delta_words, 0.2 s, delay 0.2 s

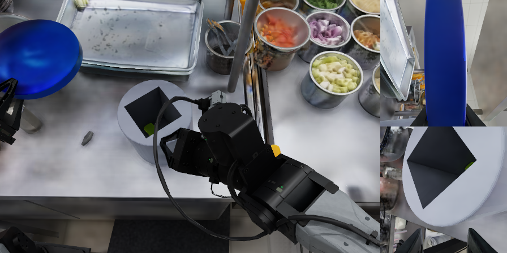R -29 496 189, -62 62 47, 73 68 6, 39. L -323 455 283, 44 -2 90, 0 -100 -3, 24. Camera 667, 0 91 41, 100 0 0

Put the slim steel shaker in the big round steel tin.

R up 34 near 2 tipaway 6 cw 11 tipleft 19 open 1 L right 58 down 6 near 14 cw 16 close 11
